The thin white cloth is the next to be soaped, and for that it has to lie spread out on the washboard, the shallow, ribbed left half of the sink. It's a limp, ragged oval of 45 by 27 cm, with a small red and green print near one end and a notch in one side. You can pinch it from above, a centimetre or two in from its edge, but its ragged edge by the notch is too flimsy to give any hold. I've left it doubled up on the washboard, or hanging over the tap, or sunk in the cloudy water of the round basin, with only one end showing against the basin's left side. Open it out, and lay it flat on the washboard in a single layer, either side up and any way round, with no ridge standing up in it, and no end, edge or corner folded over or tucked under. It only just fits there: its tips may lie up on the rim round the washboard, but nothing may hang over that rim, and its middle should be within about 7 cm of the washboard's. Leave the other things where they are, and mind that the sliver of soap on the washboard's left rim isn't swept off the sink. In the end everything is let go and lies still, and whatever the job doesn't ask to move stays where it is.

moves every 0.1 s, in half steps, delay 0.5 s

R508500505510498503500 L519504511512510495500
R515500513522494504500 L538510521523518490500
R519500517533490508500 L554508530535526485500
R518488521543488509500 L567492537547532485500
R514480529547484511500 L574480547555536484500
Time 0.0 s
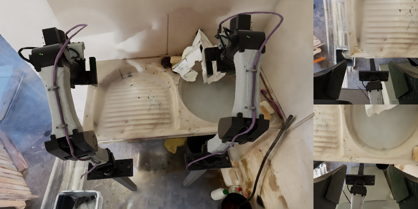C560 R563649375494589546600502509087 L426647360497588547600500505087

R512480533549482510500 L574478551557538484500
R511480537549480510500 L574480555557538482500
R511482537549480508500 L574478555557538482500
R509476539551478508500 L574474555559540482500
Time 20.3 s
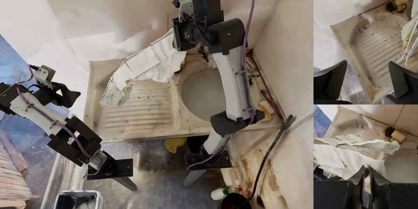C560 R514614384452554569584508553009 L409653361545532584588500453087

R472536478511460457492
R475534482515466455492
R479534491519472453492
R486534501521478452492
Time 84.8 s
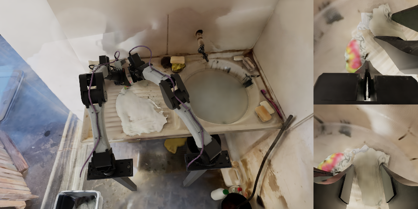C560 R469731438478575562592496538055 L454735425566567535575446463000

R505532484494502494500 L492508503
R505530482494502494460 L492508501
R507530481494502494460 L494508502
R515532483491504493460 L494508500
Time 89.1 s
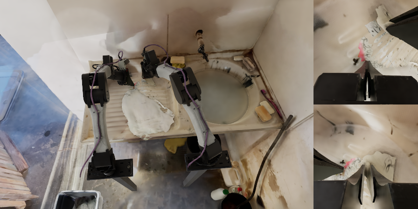C560 R476726437451569554587531538012 L460734424570564533571443458000

R591506531512510475490 L446514506497486514500
R588514528510508475490 L446514506497486514500
R584524522508508473490 L446516506497486514500
R579534516506508473490 L446514506497486512500
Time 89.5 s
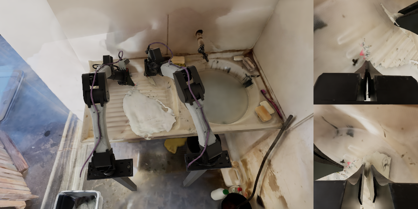C560 R479723439448565555585536539013 L460734424570563533571443458000

R567542507502506476490 L450512506499488510500
R540544493498502478490 L458510503499488510500
R496532478497492486491 L470510502499492510500
R471496484506488494491 L478510502499494508500
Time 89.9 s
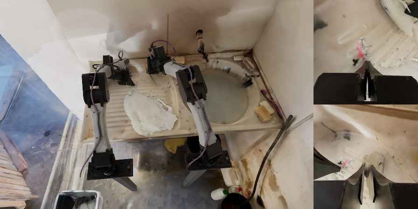C560 R484720442448563558585535539012 L460734424569564533572444458000

R469486488508486493492 L482508503499494508500
R467484488508486495492 L482508505501494508500
R469480490506486498492 L482506507501494508500
R471480492504488500492 L482506507501494508500
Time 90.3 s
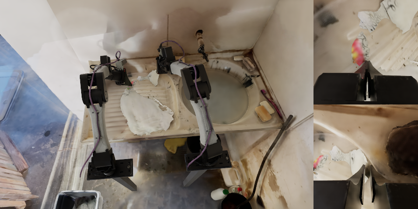C560 R498726446459567562591527530009 L455734425567565535574445461000

R473480492504490504492 L482506505501494508500
R473480492502490504492 L484506507501496508500
R475480492502492506492 L484506507501496508500
R477480494500492506492 L484506507501496508500
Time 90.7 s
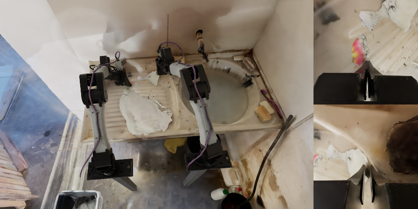C560 R498727446462569562592524530009 L455735424567566534574444462000

R477482494500492506492 L484506507503496508500
R477482494500494506492 L484506507503496508500
R479482493500494506492 L485506509503496508500
R479482493500494506492 L484506507503496508500
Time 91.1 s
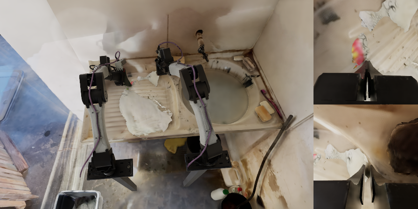C560 R498728446463569563592521532009 L455735424567566534574444462000

R482484495500494506492 L486506507503496508500
R484488495498496506492 L487506509503496508500
R488492495498496506492 L486506507503496508500
R490494497498498506492 L488506507503496508500
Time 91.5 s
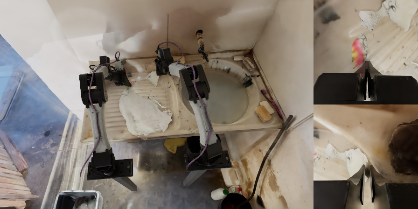C560 R498727446463569563592521533009 L455735424567566534574444463000

R490496497 L488506507503496508500
R492498497 L489506509503496508500
R494502496 L488506507503496508500
R496504496 L488506507503496508500
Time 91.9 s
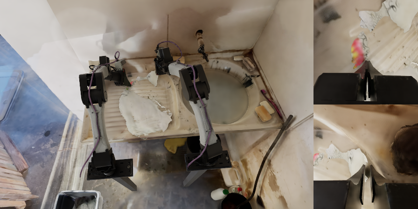C560 R497726445461568563592521534009 L454735424567566534574444463000

R496504498 L489506509503496508500
R498504498 L489506509503496508500
R498504498 L489506509503496508500
R498504498 L489506509503496508500
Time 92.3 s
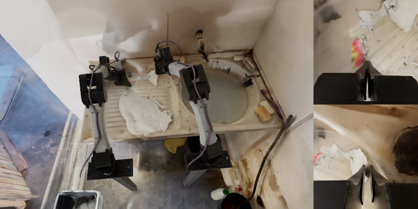C560 R496725445460567562591522535009 L454735424567566534574444463000

R498504498 L489506509503496508500
R498504498 L489506509503496508500
R498504498 L489506509503496508500
R498504498 L489506509503496508500
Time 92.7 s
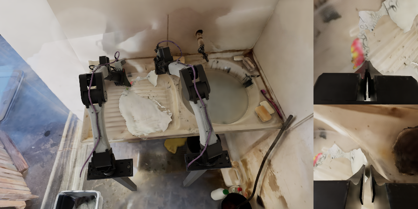C560 R496725445460567562591523534009 L454735424567566534574444463000

R496508502 L483508513503498508500
R490510507 L477508518503498508500
R489514509500502498491 L474508524503500508500
R489516515 L472510530507502510500
R495524518500506496491 L472510532509502509500
R501534520500508494491 L474510534513502509500
R513544519497510492491 L477510536515502509500
R518550521497510492491 L475510538515504509500
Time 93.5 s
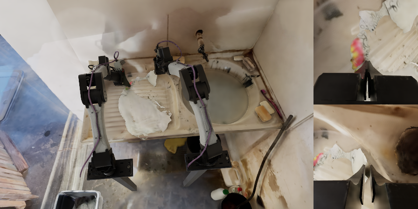C560 R494724445458567562590525535009 L453735423567567533574443465000

R518550523497512490491 L473510540517504509500
R520552521497512490491 L475510540517504509500
R523550518497512490491 L479510536519504509500
R529550516497512488491 L484510533519504509500
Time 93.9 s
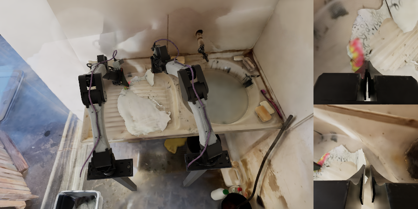C560 R490721446456565562589526537009 L451735424567568530574442467000

R529550516497510488491 L486508533519504509500
R531550516497510488491 L486508533519502507500
R531550516497510488491 L486510533519502507500
R531546512497510488491 L488510533517502507500
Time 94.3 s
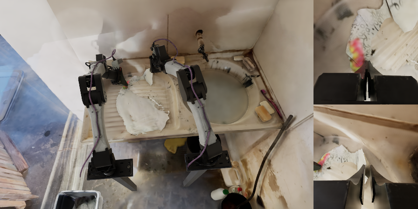C560 R488722447455564562589527536009 L449735425567568529574442467000

R529538508497510488491 L494510532517504507500
R520522505499506492491 L496508532517504507500
R512506505502504496491 L498508530517504507500
R508496505 L498508530517504507500
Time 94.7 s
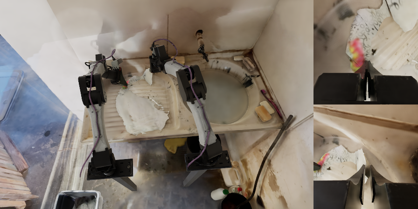C560 R488723447455564562589528536009 L448735425567569529574442466000

R508496503 L498508530517502507500
R508496503 L498508530517502507500
R506496504 L498508530517502507500
R506496504 L498508530517502507500
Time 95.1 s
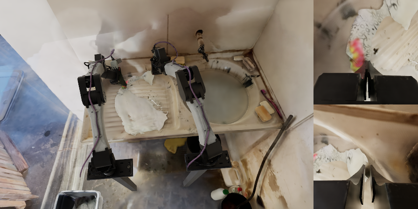C560 R490728448460567562591525532009 L447735426567569529574442466000

R506496504 L500508530517502507500
R506496504 L498508530517502507500
R506496504 L498508530517502507500
R506496504 L500508530517502507500
R506494504 L498508530517502507500
R504494504 L498508530517502507500
R504494504 L498508530517502507500
R504494504502500498522 L498508530517502507500
R504494504502500498522 L498508530517502507500
